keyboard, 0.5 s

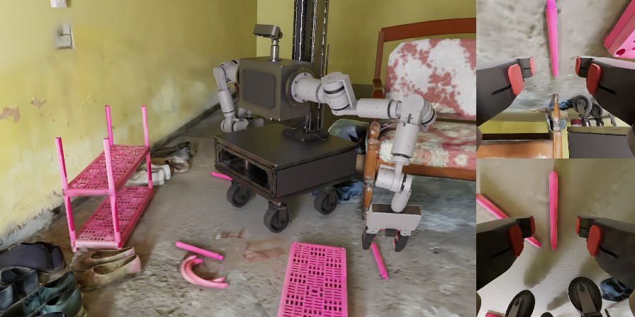R 71 946 2527, 2 100 0, 97 -2 24, 106. L 599 942 1521, 7 85 52, -98 -3 18, 106. Camera 1042, 0 34 94, 100 0 0

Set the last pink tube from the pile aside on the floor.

L> a87 r8 s8 i4 e16 j7 x1
